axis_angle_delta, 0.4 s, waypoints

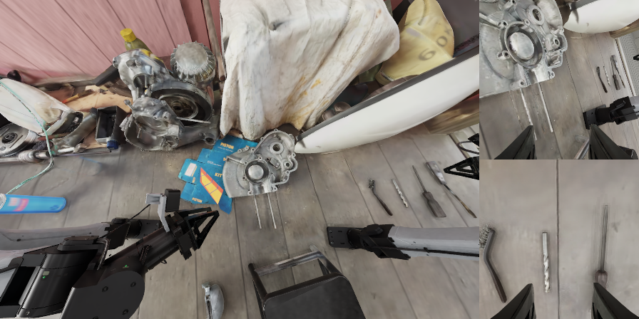R 237 -698 175, 16 4 -99, 17 -98 -2, 41. L 77 84 251, 52 -71 -47, -17 -63 76, 39. Camera 92 3 612, 34 3 -94, 3 -100 -2

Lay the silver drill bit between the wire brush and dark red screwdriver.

done
